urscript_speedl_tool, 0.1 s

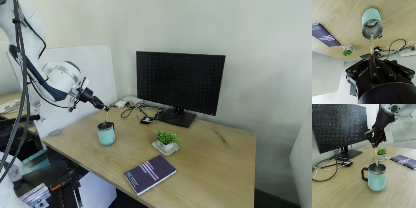R -290 383 806, 61 74 28, -42 0 91, 10. Camera 600, -1 41 91, 100 2 0

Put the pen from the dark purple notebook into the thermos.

speedl(in_tool([0.063, -0.002, 0.044, 0.00, 0.00, 0.00]), a=5)
rq_move(255)
